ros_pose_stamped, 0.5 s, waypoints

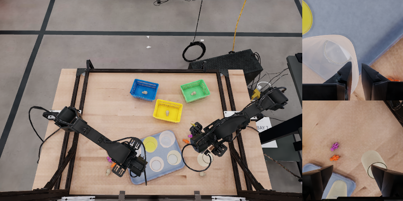R -118 -249 120, -1 1 -100, -70 -71 0, 79. L -186 118 70, 9 -6 -99, -85 51 -11, 6. Camera -302 16 1030, 41 0 -91, 0 -100 1
right_pose: {position: {x: -0.1184, y: -0.2491, z: 0.1201}, orientation: {x: -0.925, y: 0.379, z: 0.005, w: 0.004}}
right_gripper: {position: 0.0792}
left_pose: {position: {x: -0.1856, y: 0.1185, z: 0.0699}, orientation: {x: -0.492, y: 0.869, z: -0.050, w: 0.023}}
left_gripper: {position: 0.0063}

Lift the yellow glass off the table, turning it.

right_pose: {position: {x: -0.1463, y: -0.2575, z: 0.1115}, orientation: {x: -0.924, y: 0.382, z: 0.005, w: 0.004}}
right_gripper: {position: 0.0798}
left_pose: {position: {x: -0.1847, y: 0.1190, z: 0.0719}, orientation: {x: -0.492, y: 0.869, z: -0.049, w: 0.023}}
left_gripper: {position: 0.0177}
